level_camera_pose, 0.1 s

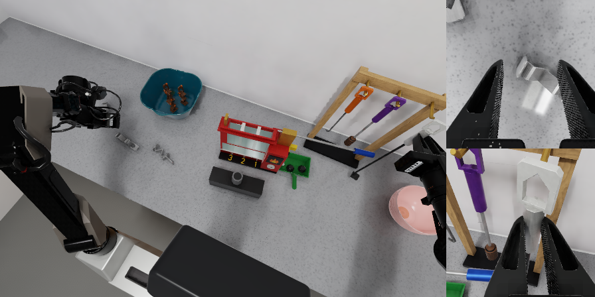R 435 407 212, 20 22 96, 98 0 -21, 16. L -395 640 395, 3 92 38, 100 0 -8, 42. Camera 727, 0 91 42, 100 0 0
R609602303520522596598500479016 L401660349503592538600500492042

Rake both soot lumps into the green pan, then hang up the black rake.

R609602303520522596598500479000 L394662353500594533600499503042
